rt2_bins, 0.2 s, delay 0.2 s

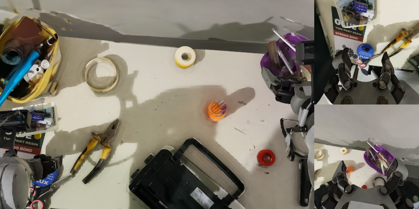R 457 -249 210, 81 11 -58, 13 -99 -1, 121. L 258 266 61, 24 2 -97, 13 -99 1, 88. Camera 224 3 925, 20 1 -98, 5 -100 0

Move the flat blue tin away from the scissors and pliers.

0 128 128 128 128 128 128 0 123 128 122 127 133 130 70
